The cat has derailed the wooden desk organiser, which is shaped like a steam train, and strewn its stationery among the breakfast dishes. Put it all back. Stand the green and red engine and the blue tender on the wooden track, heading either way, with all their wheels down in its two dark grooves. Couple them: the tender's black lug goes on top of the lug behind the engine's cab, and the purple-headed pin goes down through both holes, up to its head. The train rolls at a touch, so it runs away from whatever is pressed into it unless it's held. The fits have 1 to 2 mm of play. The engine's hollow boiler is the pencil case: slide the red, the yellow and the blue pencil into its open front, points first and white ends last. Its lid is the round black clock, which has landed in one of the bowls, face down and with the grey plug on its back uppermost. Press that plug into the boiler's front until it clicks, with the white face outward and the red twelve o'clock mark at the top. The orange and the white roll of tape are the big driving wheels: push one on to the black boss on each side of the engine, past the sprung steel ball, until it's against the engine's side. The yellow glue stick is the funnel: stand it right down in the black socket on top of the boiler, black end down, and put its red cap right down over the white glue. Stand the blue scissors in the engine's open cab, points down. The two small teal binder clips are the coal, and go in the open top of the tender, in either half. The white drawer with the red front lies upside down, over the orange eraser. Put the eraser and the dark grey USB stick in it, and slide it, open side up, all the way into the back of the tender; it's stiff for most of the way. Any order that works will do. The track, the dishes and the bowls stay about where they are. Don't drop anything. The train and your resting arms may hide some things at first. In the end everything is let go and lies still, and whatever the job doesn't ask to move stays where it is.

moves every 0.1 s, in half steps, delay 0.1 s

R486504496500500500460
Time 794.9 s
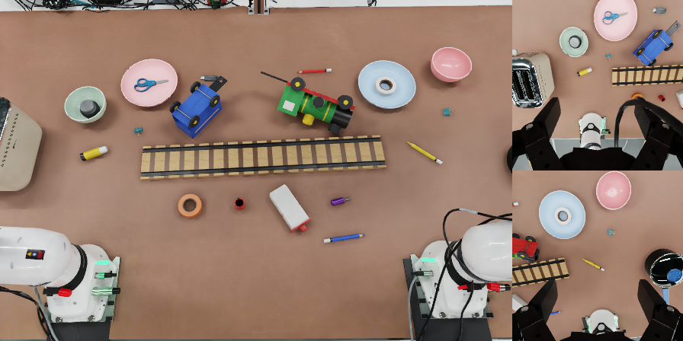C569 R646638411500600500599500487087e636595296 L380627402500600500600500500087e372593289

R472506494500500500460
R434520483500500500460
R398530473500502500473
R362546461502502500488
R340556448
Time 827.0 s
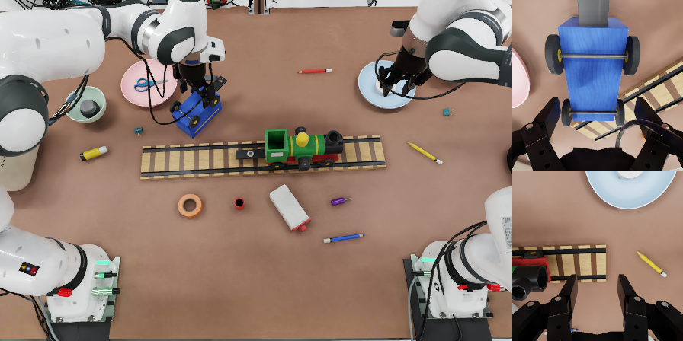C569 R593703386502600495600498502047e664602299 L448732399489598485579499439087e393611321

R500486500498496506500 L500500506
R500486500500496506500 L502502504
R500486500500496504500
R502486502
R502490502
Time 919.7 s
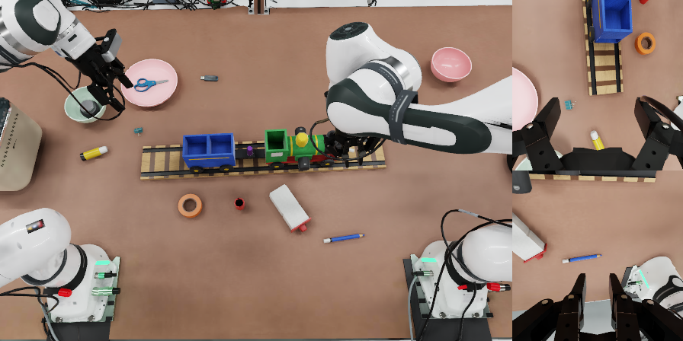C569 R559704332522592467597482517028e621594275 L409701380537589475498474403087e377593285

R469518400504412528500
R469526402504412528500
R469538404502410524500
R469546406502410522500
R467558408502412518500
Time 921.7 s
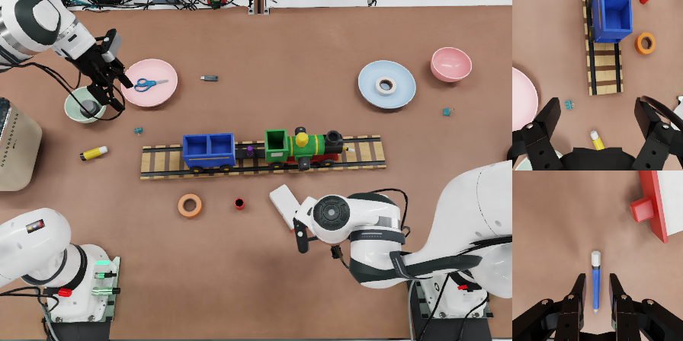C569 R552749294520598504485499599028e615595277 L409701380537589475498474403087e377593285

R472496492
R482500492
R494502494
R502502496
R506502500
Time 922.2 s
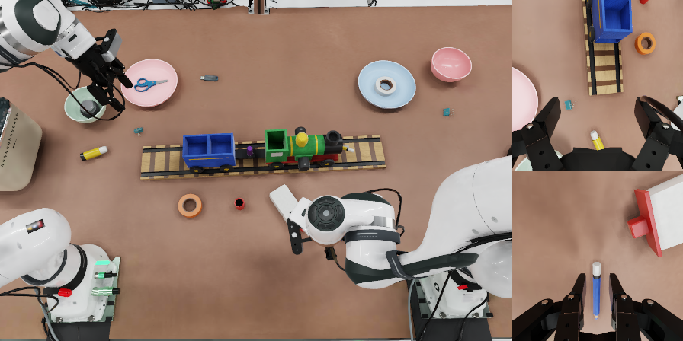C569 R547749293518598503485499599028e614595278 L409701380537589475498474403087e377593285

R504500500
R504498502
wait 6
R504506502
R506516502
R508528502
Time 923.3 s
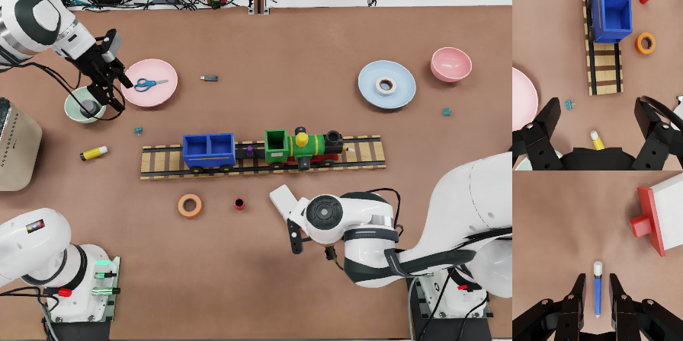C569 R548749293519598503485500599028e613595280 L409701380537589475498474403087e377593285

R510540498
R510548494
R508554492494502502500
R506550490492502504500
R504544486492502504500
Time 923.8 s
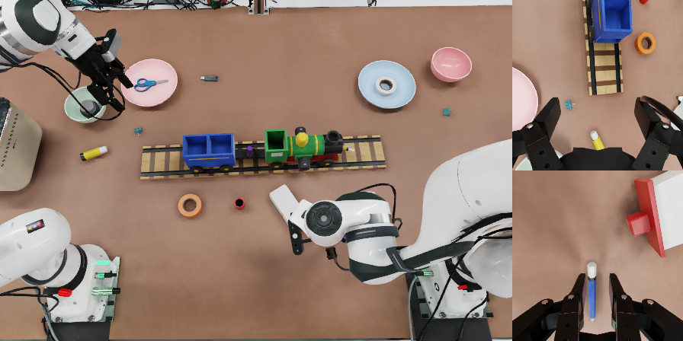C569 R549752295520598507484496599028e611596284 L409701380537589475498474403087e377593285

R502536484492500504500
R500530486494500504500
R500526486
R498522486
R498520486
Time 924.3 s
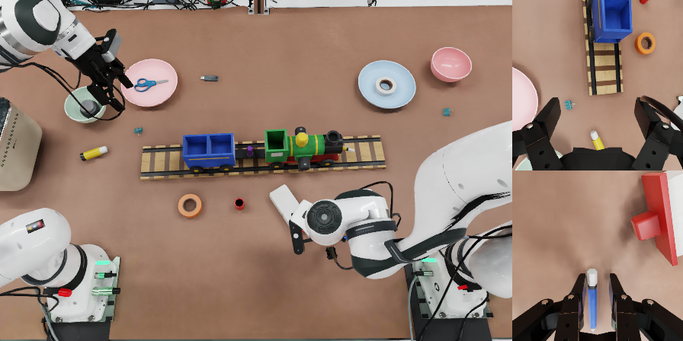C569 R550757295520598506484498599028e608598291 L409701380537589475498474403087e377593285

R498516486
R498514488
R498514488
R498514488
R500514488
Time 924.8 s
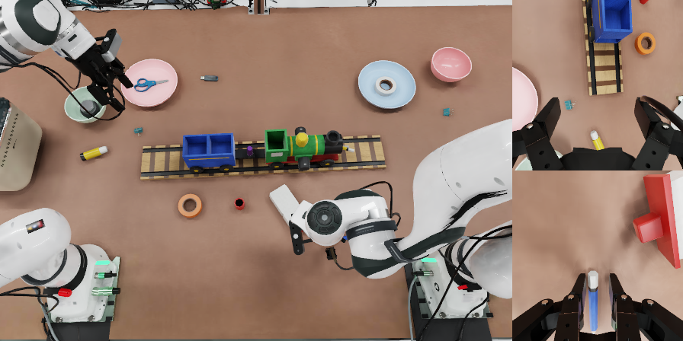C569 R550758295520598505484498599028e608599291 L409701380537589475498474403087e377593285

R502510490496500500471
R504506494498500500471
R504506496498500500472
R500500500500500500487
R500500500500500500490
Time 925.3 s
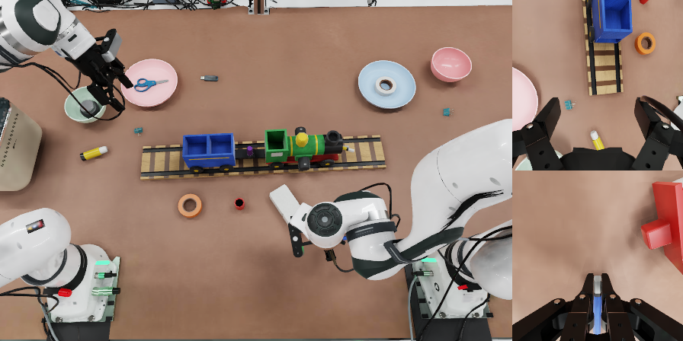C569 R549758293519598505484499599010e607599291 L409701380537589475498474403087e377593285

R500500500500500500490
R500500500500500500490
R500486500
R500470500
R504442504500506500490
R506416510502512502490
R522398536508532504490
R539390558516550504490
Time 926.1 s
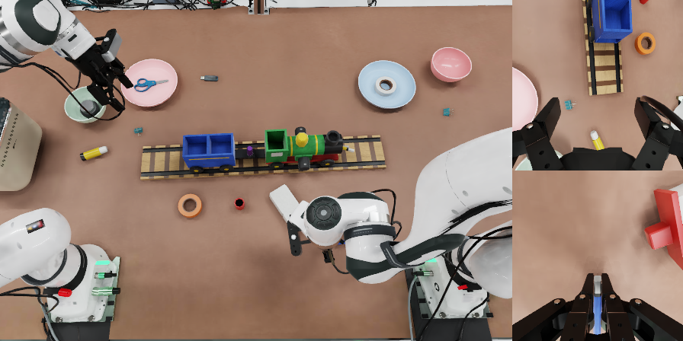C569 R547754291518598498490504599010e610597286 L409701380537589475498474403087e377593285

R557396575518566506490
R567406581516576506490
R573418583512584506490
R571428577508588506490
R569440571504592506490
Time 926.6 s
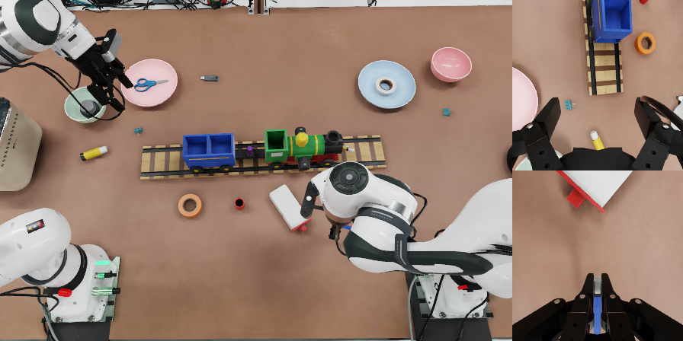C569 R555739304513599497535498594010e624594263 L409701380537589475498474403087e377593285

R565448569500594506490
R565454569498594506490
R565458571496596506490
R565464571494596504490
R563468569492596504490
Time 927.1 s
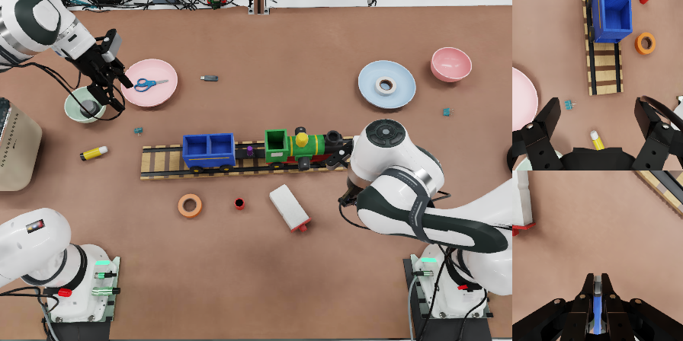C569 R566732319507599492582499558010e629595256 L409701380537589475498474403087e377593285

R561472567490594502490e480508480
R559474567488594502490e474504490
R555476567486594500490
R549476568486594500490
R543480568484594500490
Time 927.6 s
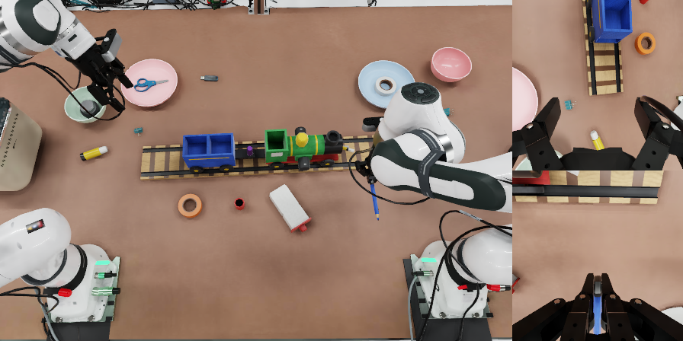C569 R580730333502599486600498500010e626595258 L409701380537589475498474403087e377593285

R537486568480594500490
R535494570478594500490
R533500572476594498490
R535508574474592496490
R537512574472590494490
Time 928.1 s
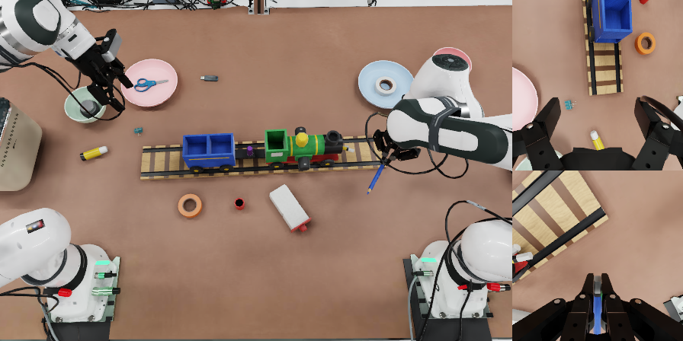C569 R591730347494598480581493442010e623594267 L409701380537589475498474403087e377593285

R537518574470590492490
R535520574468590492490
R531526570470586492490
R527530566470580492490
R513530552474566494490
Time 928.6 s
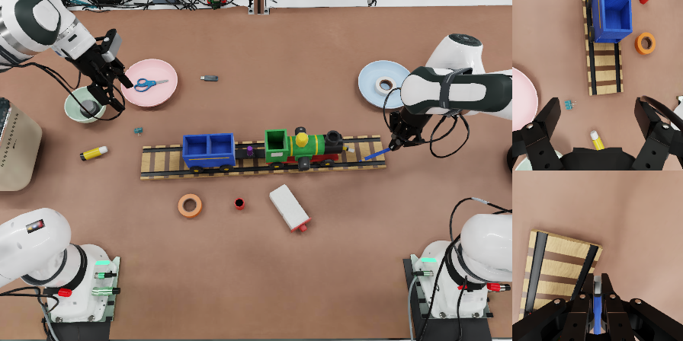C569 R601735360487595472534478409010e627594288 L409701380537589475498474403087e377593285

R500526542476554494490
R472514526484534498490
R452502518490520498490
R446492509494508500490
R442486505
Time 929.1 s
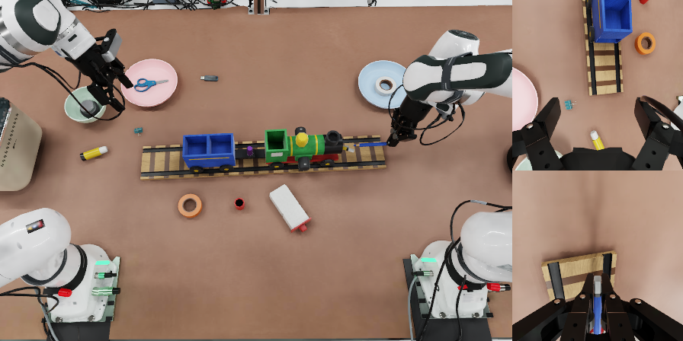C569 R601741365482592466505467406010e632597302 L409701380537589475498474403087e377593285

R456484504
R470484504
R480486506
R486486506
R486486506
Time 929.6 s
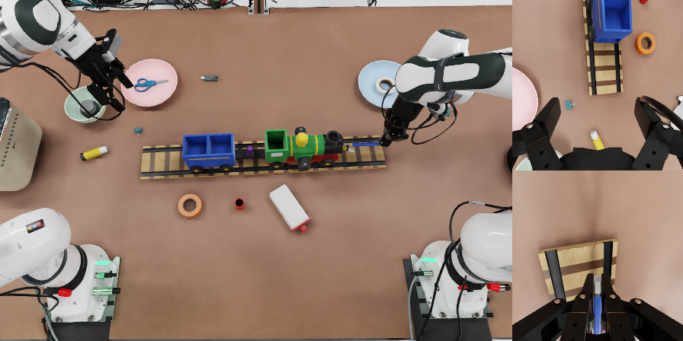C569 R596741365482592466504466406010e631598303 L409701380537589475498474403087e377593285

R488488504
R490490500
R494492498
R498496498
hold
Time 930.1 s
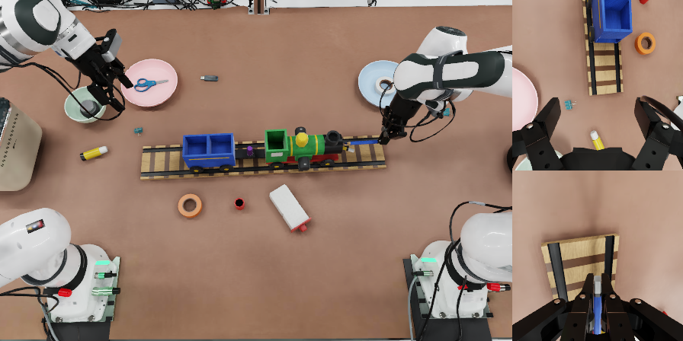C569 R594740366482592466505466406010e631598303 L409701380537589475498474403087e377593285

hold
hold
hold
R496500498
hold
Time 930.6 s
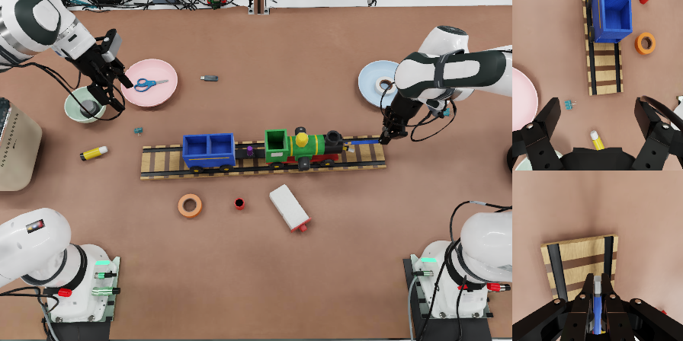C569 R595740366482592465505466406010e631598303 L409701380537589475498474403087e377593285

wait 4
R500500498
R498500500
R496500500
R494500500
R486500498
R478500498
R454500498
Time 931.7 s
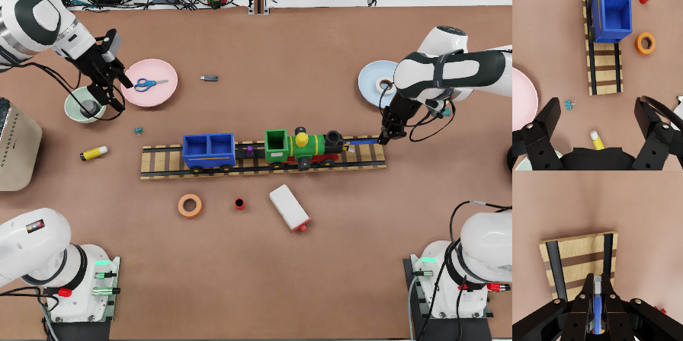C569 R593739366481592465505466406010e631598303 L409701380537589475498474403087e377593285

R434500499
R416500499
R406502503
R404504505
R406506507
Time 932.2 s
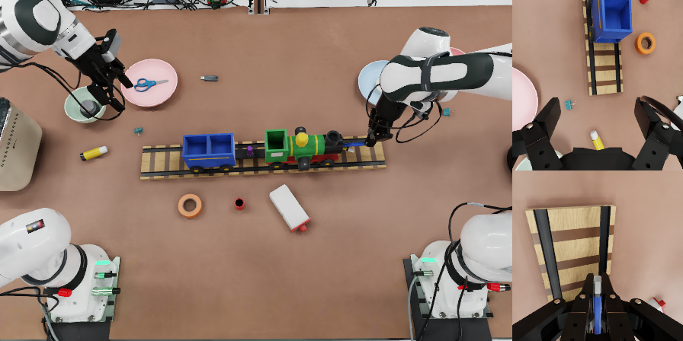C569 R582739364482592464507465407010e629598305 L409701380537589475498474403087e377593285

R418506509
R428506509
R448506511
R464506512
R480506512
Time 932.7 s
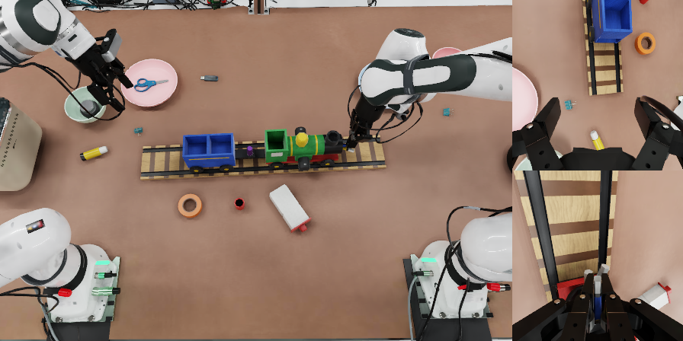C569 R568739363481591464507464407010e627600308 L409701380537589475498474403087e377593285

R488506512
R492504512
R494504512
R494504512
R494504512
R494504508
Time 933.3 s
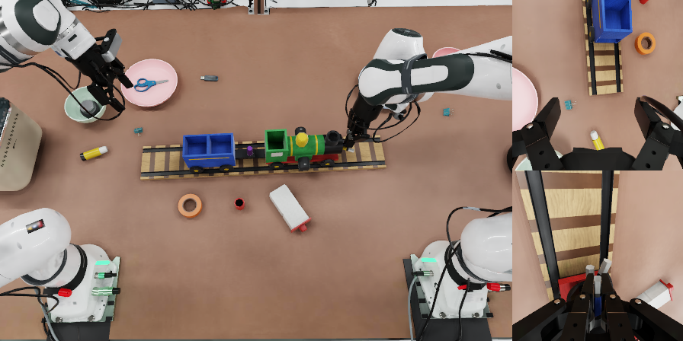C569 R567739364481591464506465407010e627600309 L409701380537589475498474403087e377593285

R496504506
R500504504
R504504504
R508502504
R508502502
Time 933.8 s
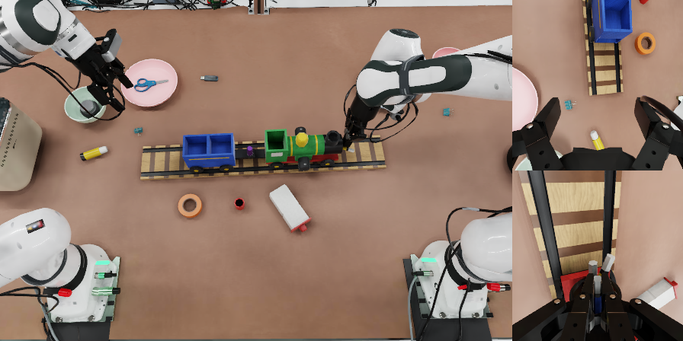C569 R566739364481592465505466406010e626600309 L409701380537589475498474403087e377593285

R506500502
R504500500
hold
hold
hold
R500500498500500500522
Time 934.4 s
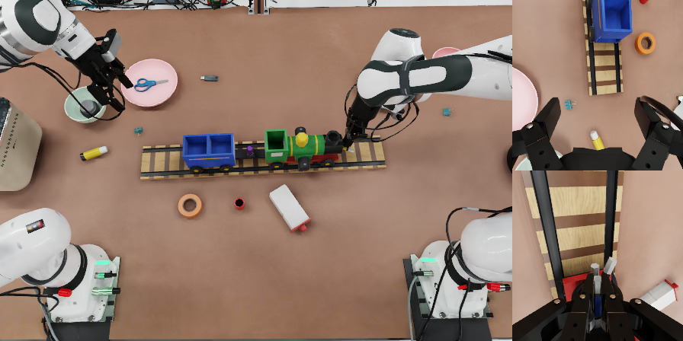C569 R566739365481592466505466406010e626600309 L409701380537589475498474403087e377593285

R500500498500500500522
R500500498500500500522
R502500500500500500513
R502500500
hold
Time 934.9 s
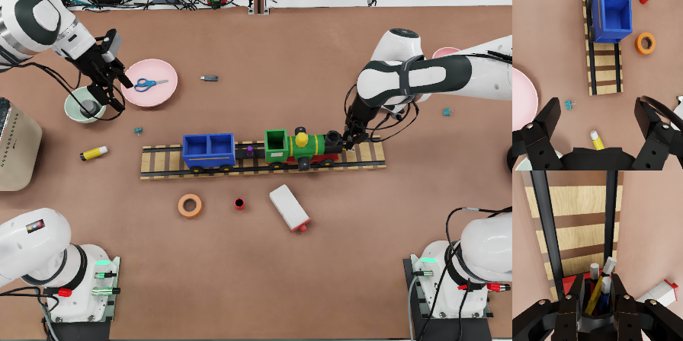C569 R566739365481592465505466406032e626600309 L409701380537589475498474403087e377593285

hold
hold
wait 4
R504486504 L494504504498494502477
R506472508 L486508508496486506478
R512448518502498500500 L466522516492468514479
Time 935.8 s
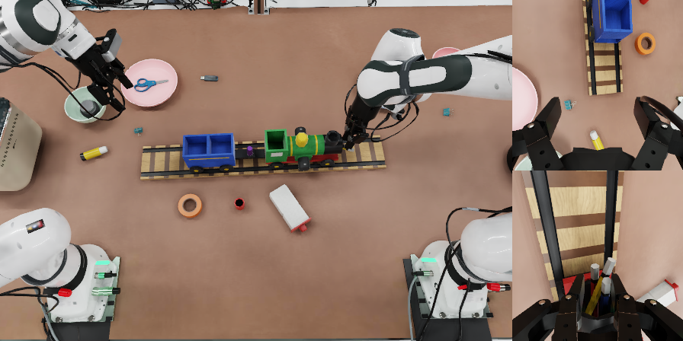C569 R566739365481592466505466406032e626600309 L409701380537589475500474404078e377593286

R520424524502496500500 L448536525490454522495
R542406534510482502500 L426552535486438530500
R560396541518466504500 L416566539484428532500
R580390547528452504500 L410574543484420532500
R592386549532444502500 L412580545484418532500
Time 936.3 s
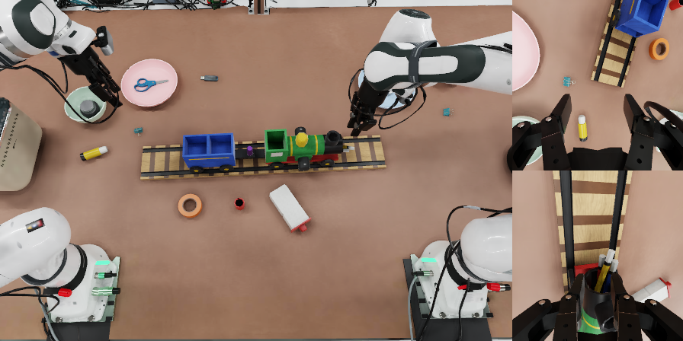C569 R570728372483593469514471405032e627598303 L399705384531593481537470412065e376593286

R596384549534438500500 L412582547486416530500
R596384547534436498500 L416582547488416528500
R586396541528442496500 L416582547490414526500
R576408535524448496500 L416580547492414526500
R556432523516462496500 L416580547494414524500
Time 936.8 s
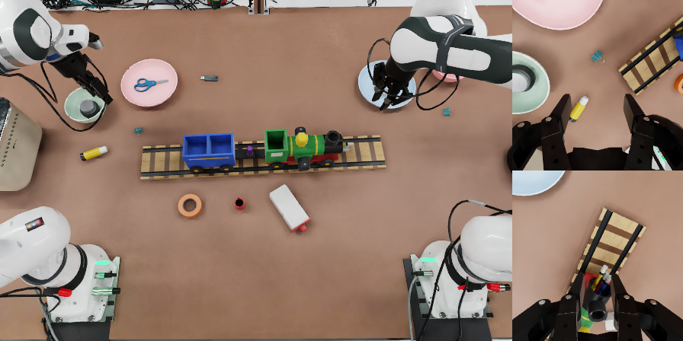C569 R586709383491598485548491413032e626594289 L383715391519597488583477450065e371594292

R540452514510472498500 L418580547496414522500
R526472504504482498500 L418582547498414520500
R516484498502488498500 L418582547500412520500
R512488494500492498500 L422582547502414518500
R510490494 L426582547504414518500
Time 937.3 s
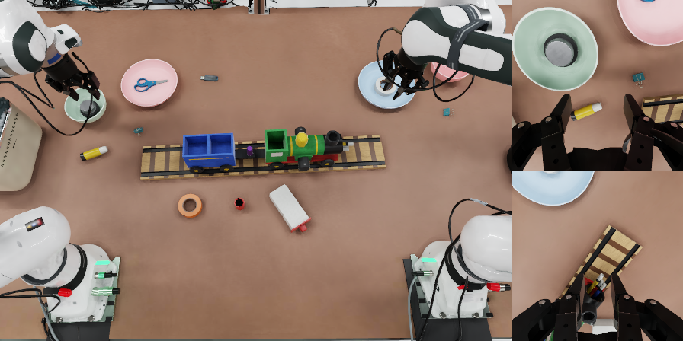C569 R591703386493599490559496419032e626594284 L365726398508600495600492505065e365596300

R510490494 L438576543504426514500
R510490494 L448568541504434512500
R510490494 L466556536504454506500
R506490496 L478546532504468504500
R502492498 L490536524502484502500
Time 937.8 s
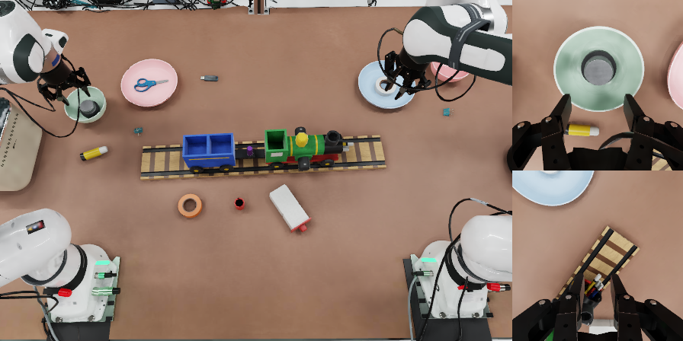C569 R592702386494599489560495420032e626593284 L354734403501600499588500547065e361599306

R498496498 L498530520500492502500
L502526516
R498502500 L504526514
L502526512
L502528512
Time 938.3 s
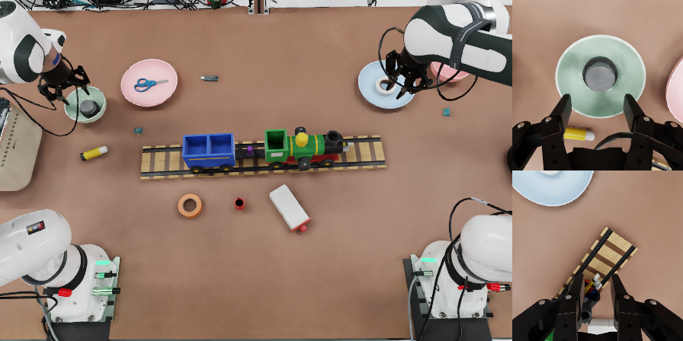C569 R592701385495599490561495421032e625593282 L352735404499600500584500554065e360600308

L502526512
L502520510
R498504500 L502512508
R496504500
R498504500 L498494500
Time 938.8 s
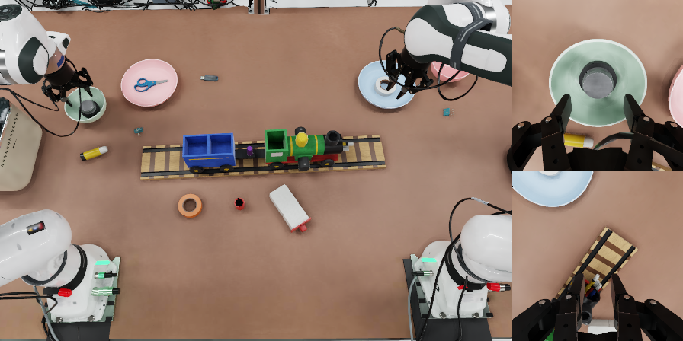C569 R592701385495599490561495421032e625593282 L353739406500600499585500553065e358602311

R498504500 L498490498
L500492496
L500492494
L500494492
L500494492
L498494492
L498494492
L498494492
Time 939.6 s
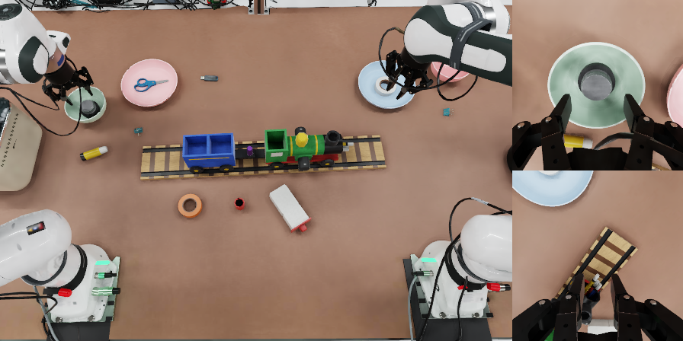C569 R592701385495599490561495421032e625593283 L353739407500600500585500553065e358602311

L500494492
L500496492
L500498492
L500500494
hold
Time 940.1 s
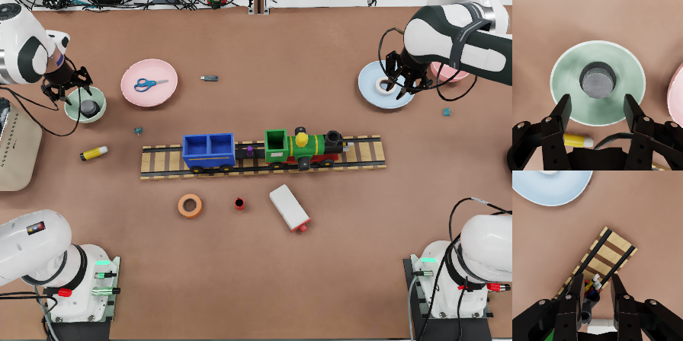C569 R592702385494599489561495421032e625593283 L353738406499600500585501553065e359602310

hold
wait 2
L502510502
L502520504
L502532504
L504544506
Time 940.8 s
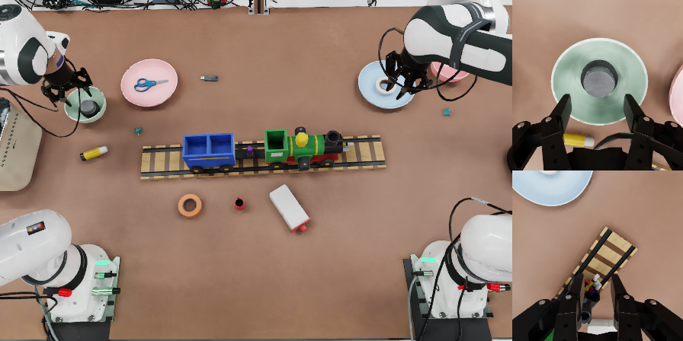C569 R592702385494599489561495421032e625593283 L352739405499600499584501554065e359602310

L504554510
L504562514
L504564518
L504564518
L504554518
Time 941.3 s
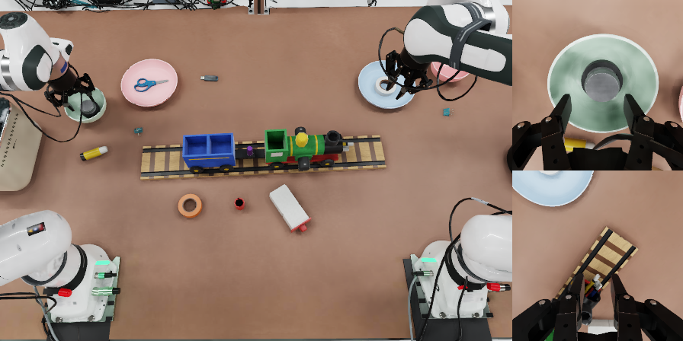C569 R592702385494599490561495421032e625593283 L352744404499600499584502554065e358603313

L504546520
L504536520
L502532520
L502526522
L502524522
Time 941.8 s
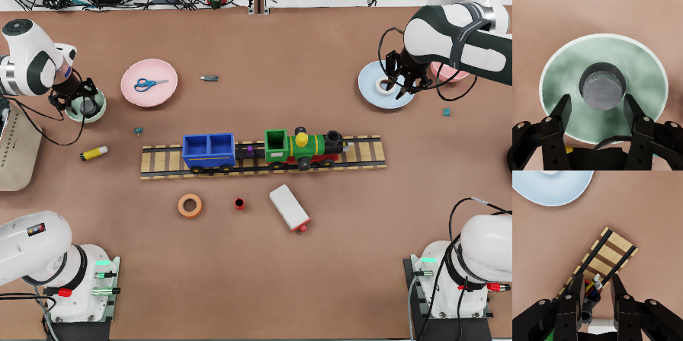C569 R592702385494599490561495421032e625593283 L352749403499600499584502554065e357605316

L504522522
L504522522
L504522522
L502520520
L502516516
L500510510
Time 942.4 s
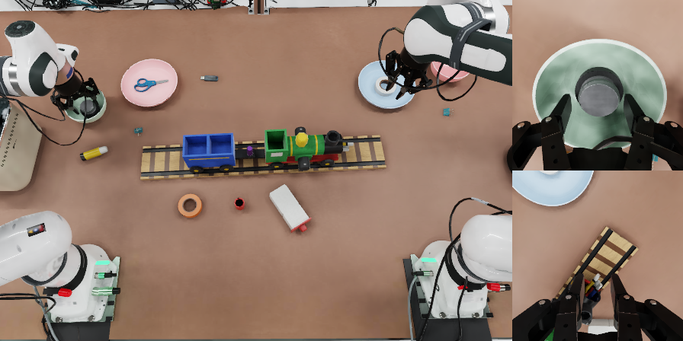C569 R592702385494599490561495421032e625593283 L353751405499600500585501553065e356606317

L500502504
L498496500
L498492498
L500492496
L500492494
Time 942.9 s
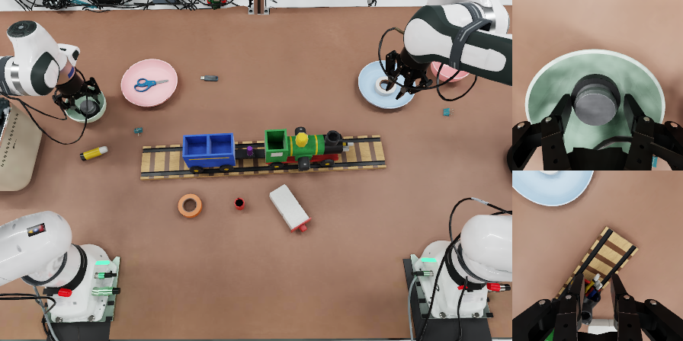C569 R592702385494599490561495421032e625593283 L353753407500600500584500553065e355608319

L500494494
L500494494
L500494494
L500494494
L500494494
L500494494500500502460
L500494494500500502460
L500496492500500502460
L500498492500500500460
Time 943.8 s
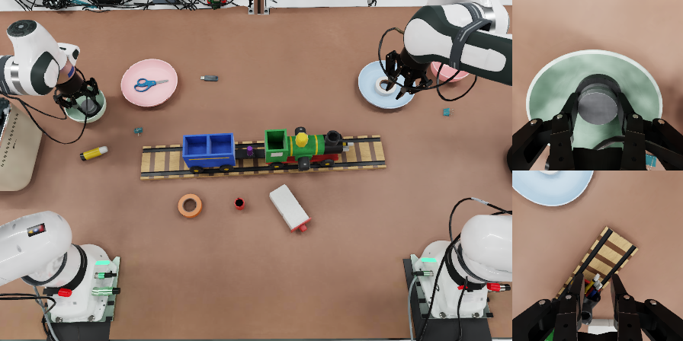C569 R592702385494599490561495421032e625593283 L353752407499600500585501553049e355608319

L498500494500500500460
L498500498500500500460
hold
hold
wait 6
R488500502500496506540 L500486502
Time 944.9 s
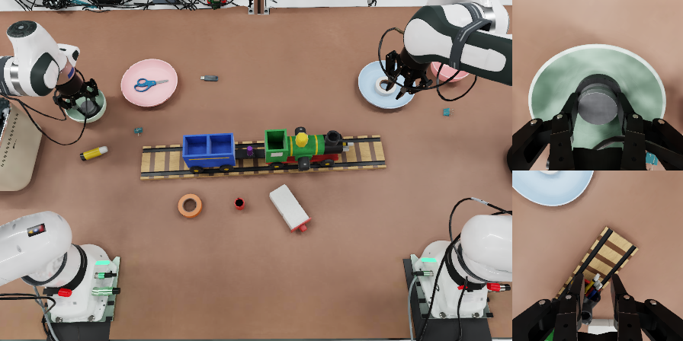C569 R592702385494599490561495421032e626593283 L353752406499600500584501553049e356607318

R478502502498494512540 L500472502
R448506507498482526540 L500444502
R424510511496472540537 L502418500
R398516519495464554525 L512398494496502496490
R382520525495458562513 L524388492494502492490
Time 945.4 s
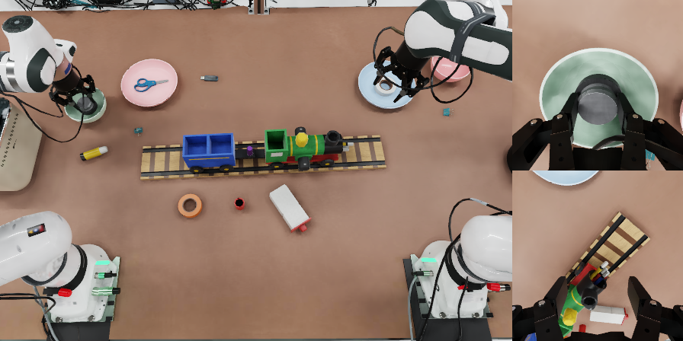C569 R584701385481597488567504425075e626594284 L352746407497600501584502554049e357605315

R370522533499456568500 L554396491490508482490
R364520537503456570500 L580408491484510472490
R360520541507458572500 L614422491480516460490
R360518541509458572500 L636430493476518452490
R364516539511462570500 L652438497475520446490
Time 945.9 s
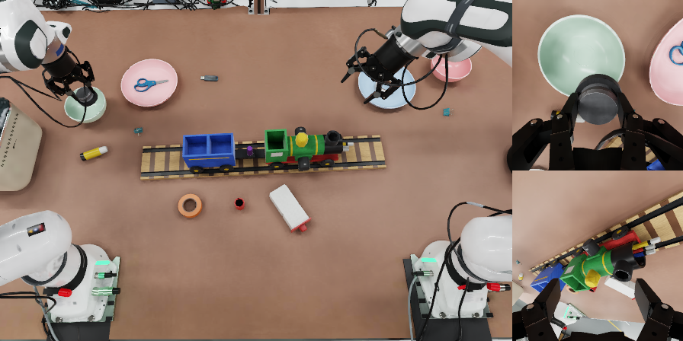C569 R561705387446582481575537444082e628596297 L363728404508599493586497551049e362599307

R368512539513466568500 L658442500475520444490
R374510535513470566500 L662450506475520440490
R380506533515474564500 L666460510477520438490
R384502533517478562500 L668468514477520434490
R386498531517480562500 L672474516477518432490
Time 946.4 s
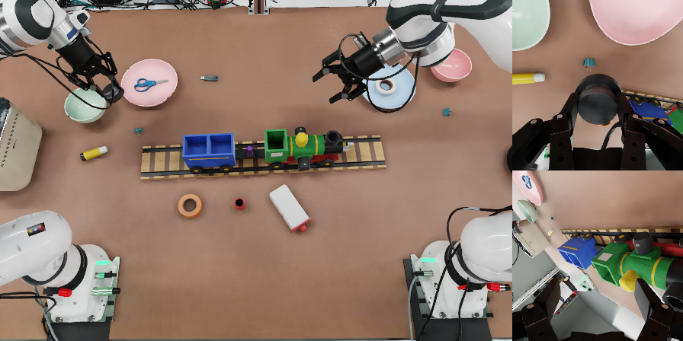C569 R540708391422557476562569462082e630603315 L390718399534591475588480544049e363601309

R386494533519482564500 L674474516477518430490
R388492533519482566500 L676474518479516428490
R388490533519486568500 L676472518479516426490
R390488535519488568500 L676472518481514426490
R394488537519492568500 L674470518481512426490
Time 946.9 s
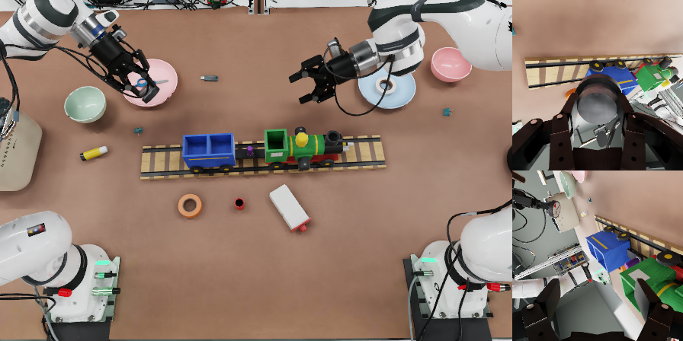C569 R521711393409532473538590478082e631615331 L419714396559570459580456540049e360608321

R398486537519494566500 L674470518481510424490
R410484537517496560500e493616582 L674470518483508424490
R420480535515498554500e489610570 L672470518483508422490
R436478533512498544500 L668472520483504422490
R450476530510500536500 L666472522483502422490
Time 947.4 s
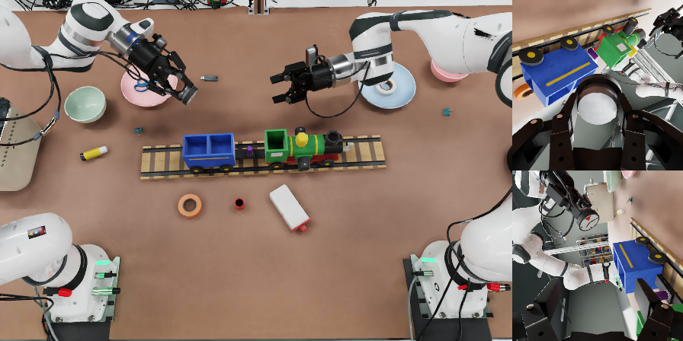C569 R506713395404507472510599488082e630631344 L446713394574543449565436541049e359620333

R468472528508500528500 L646474525485500430490
R482470524506502520500 L626474529487498436490
R492470522504502516500 L592472533489496448490
R496470518502500514500 L564470537492494456490
R496470516502500514500 L536468538494494466490
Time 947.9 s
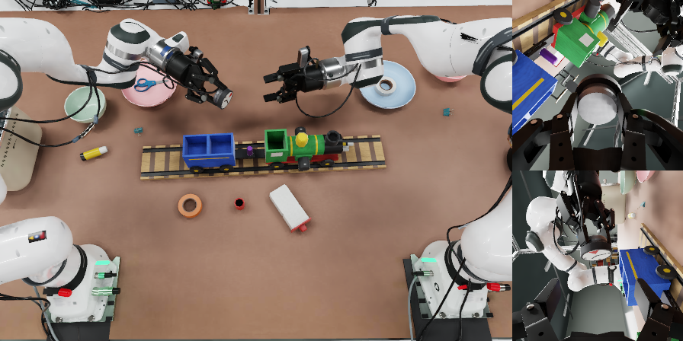C569 R500714396404498472500600492082e628639348 L472714391581514443545423545049e362638346

R496472514502500512500 L518464538496492472490
R496478512500500510500 L510464536498492478490
R500486510500500508500 L508464532498492480490
R502494506500500506500 L508466530498494480490
R504500502 L508466528498494480490
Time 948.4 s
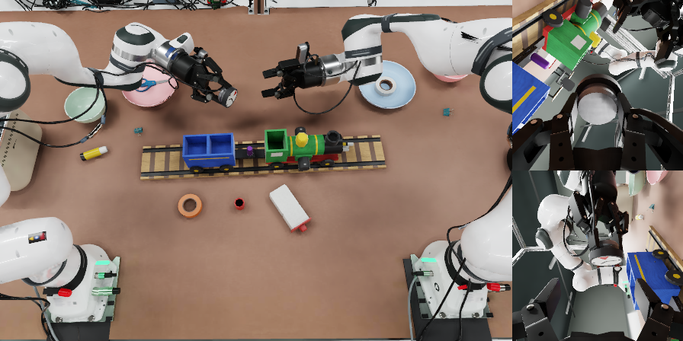C569 R499710398404494471496600493082e629640349 L476713393582507443539421547049e362643348

R504502498 L506474524498494482490
R502502496 L504484518498496488490
R500500494 L502494510498496492490
R498500494
R500500494
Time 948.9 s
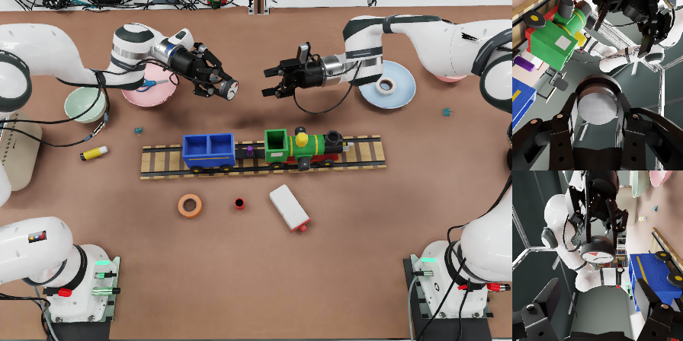C569 R500710399404492472493600493082e630641350 L476710396584500446532418548049e362646349

R500502496
R502504496 L500498496
R502504496 L500498496
R502502496
hold
